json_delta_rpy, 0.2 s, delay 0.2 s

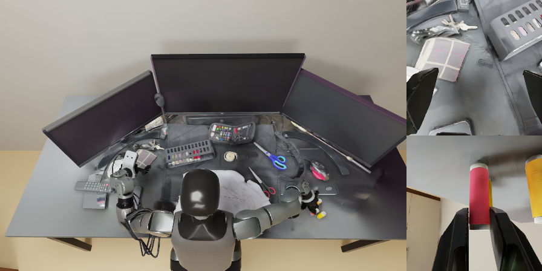R 143 -493 53, -40 -57 -72, 81 -58 1, 15. L 282 298 172, 73 -25 -63, -30 -95 4, 82. Camera -188 -16 1130, 55 4 -83, 5 -100 -1

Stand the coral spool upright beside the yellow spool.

{"right": {"position": {"x": -0.3, "y": 0.2, "z": 0.0}, "rotation": {"roll": 0.1, "pitch": 0.1, "yaw": 0.1}, "grip": 0.41}}
